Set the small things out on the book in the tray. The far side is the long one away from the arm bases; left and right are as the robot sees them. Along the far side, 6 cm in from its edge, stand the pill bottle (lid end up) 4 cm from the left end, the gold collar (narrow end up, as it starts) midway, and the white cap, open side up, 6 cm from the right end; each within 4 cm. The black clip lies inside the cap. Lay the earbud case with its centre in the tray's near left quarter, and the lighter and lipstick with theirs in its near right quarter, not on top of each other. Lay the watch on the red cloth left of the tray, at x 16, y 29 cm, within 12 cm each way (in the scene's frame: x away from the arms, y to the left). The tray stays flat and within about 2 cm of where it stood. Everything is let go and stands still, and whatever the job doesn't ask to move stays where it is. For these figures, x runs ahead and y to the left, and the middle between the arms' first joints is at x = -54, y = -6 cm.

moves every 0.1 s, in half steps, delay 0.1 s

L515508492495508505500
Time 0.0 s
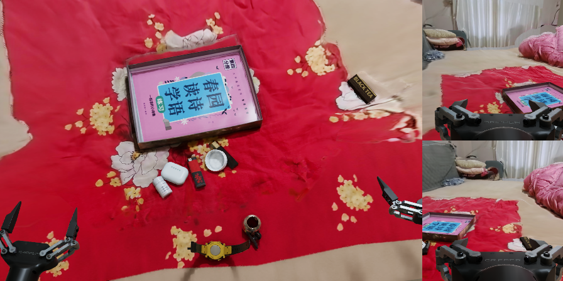C568 R592706321462529588592502540104e623714168 L427701302511523597599500489104e439715146

L530516484491518511500
L543522477488524517493e438430466
L548528474486528518493e430416465
L554534471484530518492
L552532474484528518500
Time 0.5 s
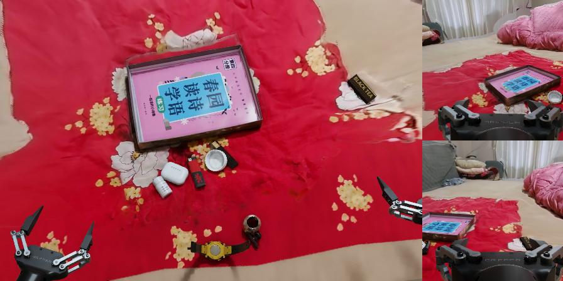C568 R592706321462529588592502540104e623714168 L438707296528536589594511467096e427702143

L551530478484528518494e433428502
L555528479486530518500e426422511
L555530479483530520494
L555530481483530520500
L557528483486530518494
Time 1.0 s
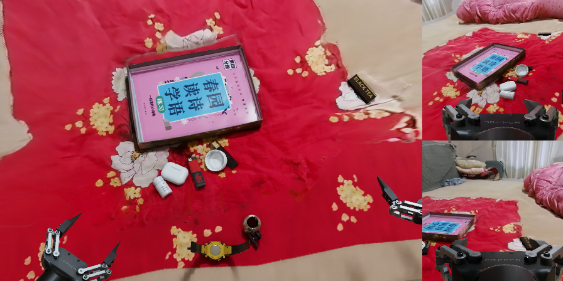C568 R592706321462529588592502540104e623714168 L452714291542553574579519441088e411686147

L557530483486530518495e433432554
L557530483484532518493e429424566
L556530485484530518495
L554530487484530518494
L556528487486530518500
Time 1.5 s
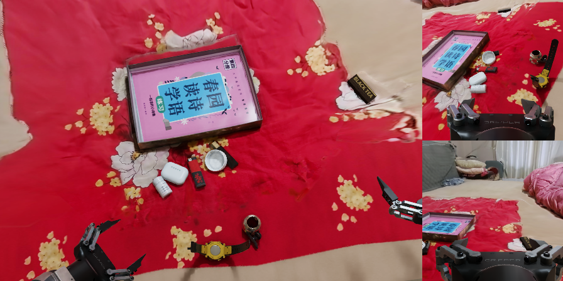C568 R592706321462529588592502540104e623714168 L467721287549570552556521420080e395669166

L554528487486530518494
L554530489484530518495
L552530490484528518493
L551530492485528520495
L553532493485530520494
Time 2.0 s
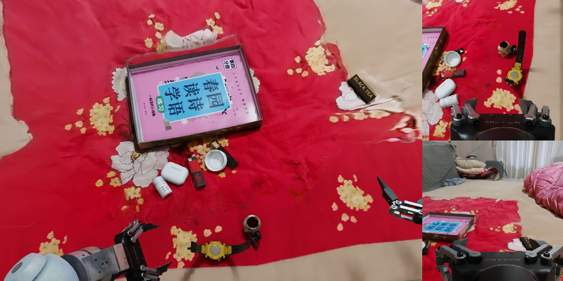C568 R592706321462529588592502540104e623714168 L482728285547583529529516406071e388647196

L551530496486530518500
L528518502491518511500
L524514503493514509495
L530516500491514509500
L530514502493516509500e544444580
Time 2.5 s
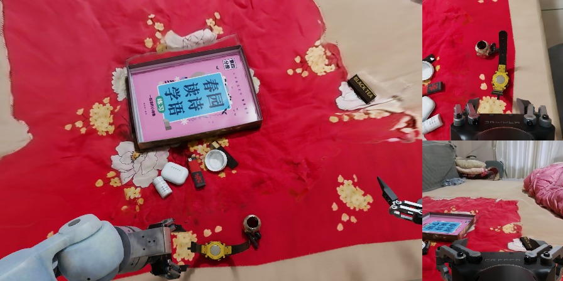C568 R592706321462529588592502540104e623714168 L492734284541590512509509401064e393631223

L522512503495512507500e544446566
L511510505497508508500
L510508503495506505500
L512506502495506505500
L514506502497508506500e538462537
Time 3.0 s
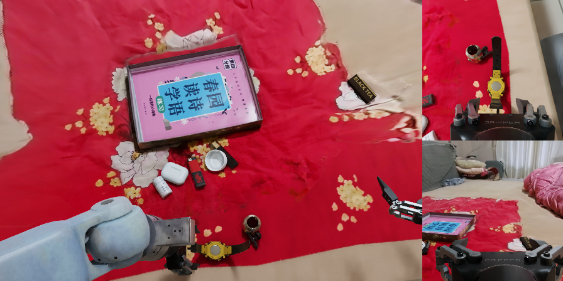C568 R592706321462529588592502540104e623714168 L496736284537593505501505400063e402622237

L514506502498508504500e542458536
L507508505497506506500
L501504504
hold
hold
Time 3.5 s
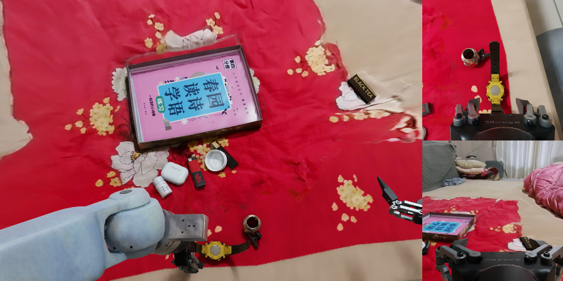C568 R592706321462529588592502540104e623714168 L498737284534594501496503400063e409617244

hold
L509524505494496501495
L519548508490494503495
L521560507494496503500
L522558503496498501500e540510551
L516546498e537502541
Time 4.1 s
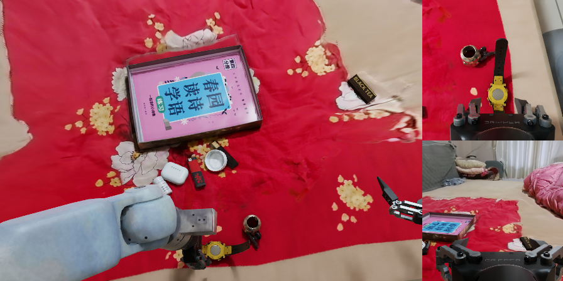C568 R592706321462529588592502540104e623714168 L503747285533594497499498400059e413620252

L506538499
L502522498500498500465
L502510498500498500465
L500502500500500500476e506494503
L500502498500500500483
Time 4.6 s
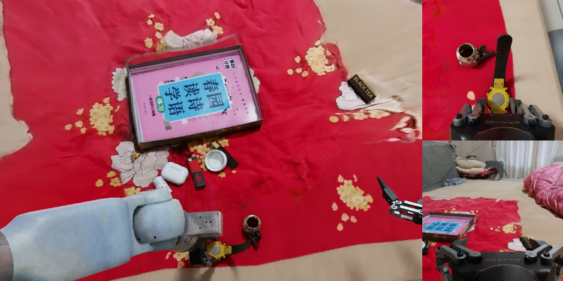C568 R592706321462529588592502540104e623714168 L504752285533594497499497400042e418621257

L500502498500500500483
L500502498500500500483
L500486498
L500468500
L500450502
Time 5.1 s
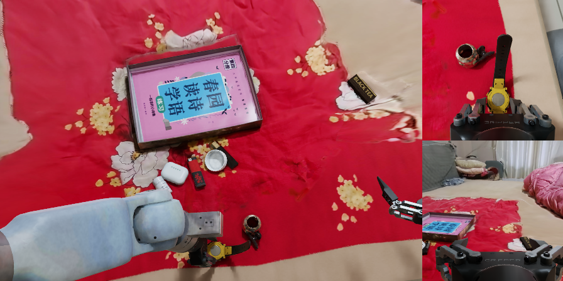C568 R592706321462529588592502540104e623714168 L504750285533594497500497400042e418619256

L502440502e508448473
L502460502e510460483
L498486504
hold
hold
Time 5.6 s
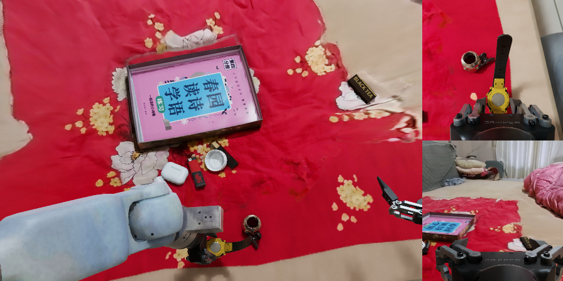C568 R592706321462529588592502540104e623714168 L504742285533594498500498400042e418613252

hold
L480498514500498500490
L462498531500494500490
L446498547502492500490
L443498549502492500490
L441498549502490500490
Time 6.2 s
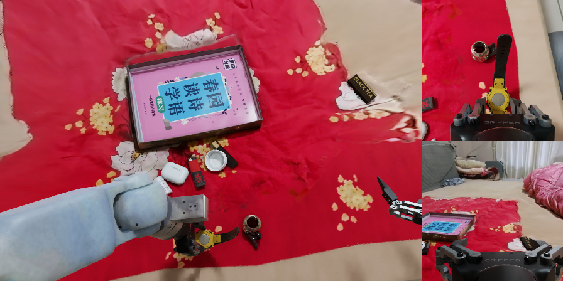C568 R592706321462529588592502540104e623714168 L495742292533594498503497400042e416613249

L443498549502490500490
L441498549502492500490e491498489
L441498549502492500490
L439498549502490500490
L441498549502492500490
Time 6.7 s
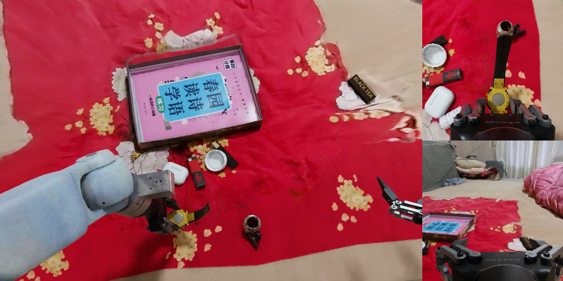C568 R592706321462529588592502540104e623714168 L481742303534594502511498401042e413613246

L441498549500492500490
L441498549500490500490
L439498549502490502490
L440500547502492502490
L442500547502492500490
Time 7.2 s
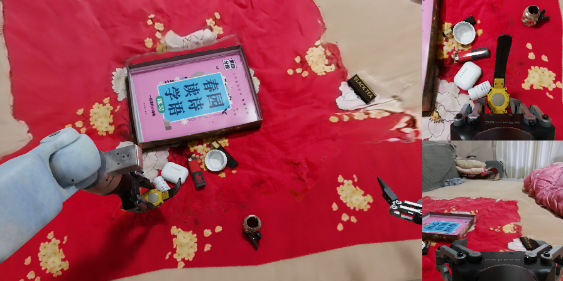C568 R592706321462529588592502540104e623714168 L467741314533594504517498401042e411615246

L440500547500492500490
L440500547500492500490
L439500549502490502490e491520505
L440500547502490502490e493520505
L444496547502492500490
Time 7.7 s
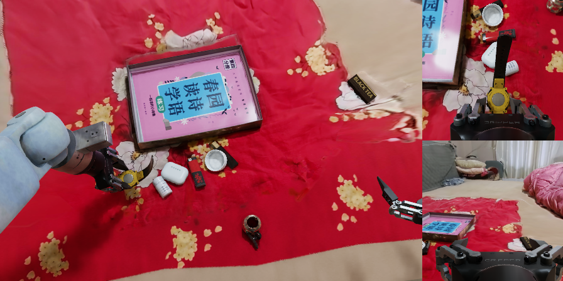C568 R592706321462529588592502540104e623714168 L453741325533594507524498403042e410619247

L444496547502492500490
L444498547502492500490
L443498549502492500490
L443496549500490500490
L445496549500490500490
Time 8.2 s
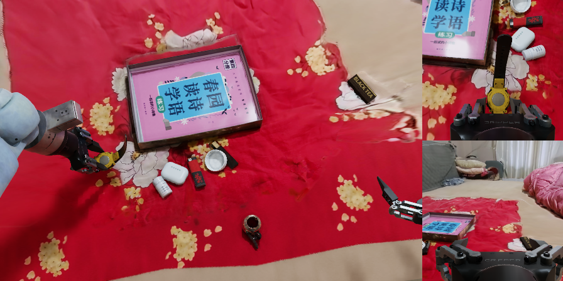C568 R592706321462529588592502540104e623714168 L439740336532594509531499405042e411624251

L443498549502492500490
L443498549502492500490
L441498549502492500490
L443496549502492500490
L441496549502490500490
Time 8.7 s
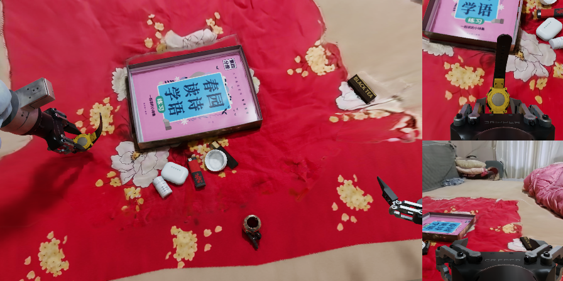C568 R592706321462529588592502540104e623714168 L425740347532594511537499407042e414631258

L441498549502490500490
L441502549502492500490
L455518537502494500490
L468534526502494500490
L487536510
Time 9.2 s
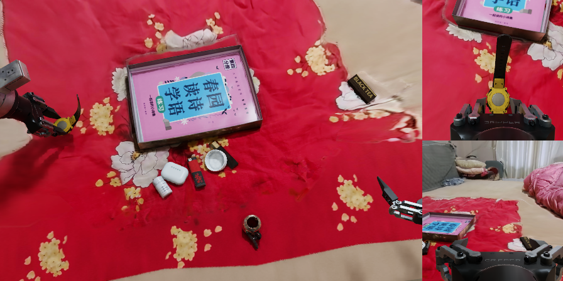C568 R592706321462529588592502540104e623714168 L413743357531594514542499409042e418642265

L495532505
L499514504502500500527
L501504504502500500527
L502498502500500500521
L498500502500500500507
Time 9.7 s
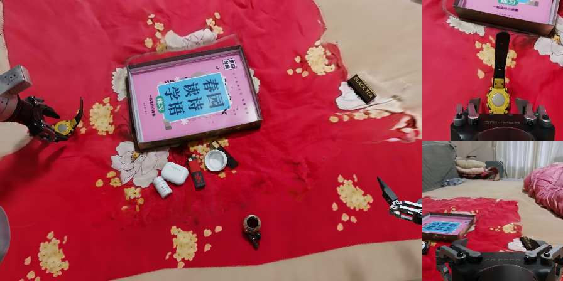C568 R592706321462529588592502540104e623714168 L413747357531594514543500410066e419646266

hold
hold
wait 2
L498478500
L496458498
L488438496
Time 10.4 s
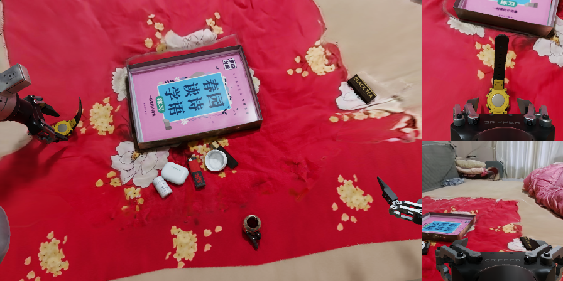C568 R592706321462529588592502540104e623714168 L413743357532594514542500409068e419645266

L487432494
L490456497
L496486499
L497504494
L497504496
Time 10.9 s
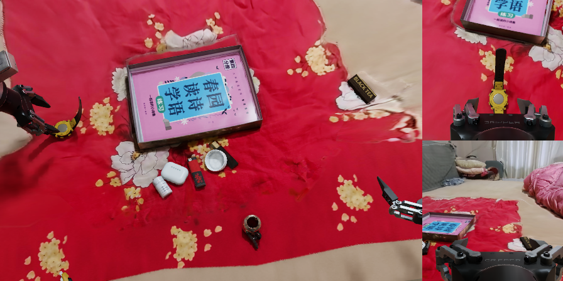C568 R592706321462529588592502540104e623714168 L412734357532594515542500409068e418639264

L494502497
L496502498
hold
hold
hold
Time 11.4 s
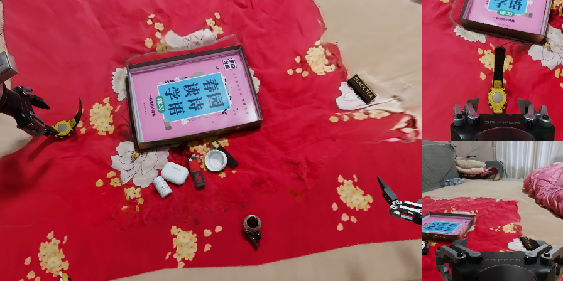C568 R592706321462529588592502540104e623714168 L411735356531594514542500409068e417637262

hold
L518496484500492500500
L536494468500486498500
L556490455499488496500
L563494452497488496500
L566496454497488494500
L566496458499486494500
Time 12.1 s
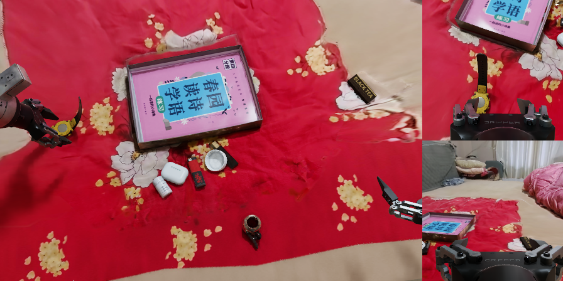C568 R592706321462529588592502540104e623714168 L421733348530594518555498417068e410627252

L565498462499486496505
L569498462499486494505
L571500465499486494500
L569500466499486494500
L573500469499486494500
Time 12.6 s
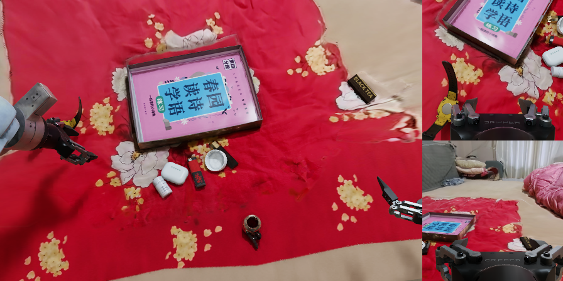C568 R592706321462529588592502540104e623714168 L436734339530593522568496426072e406622243

L571500469499486496500
L571502469499488496500e509474493
L572502471499486494500e514466498
L562506470498486498505
L565508468496486498505
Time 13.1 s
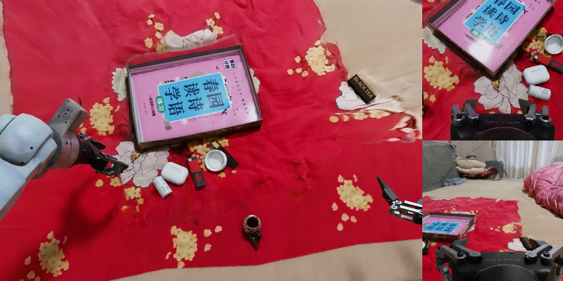C568 R592706321462529588592502540104e623714168 L451735333529592526578493438074e406618240

L570506473499486496505e519478508
L572506477499488496500e528468516
L539506483498494500500
L534506488498494498500
L537508491501490496500e528476518
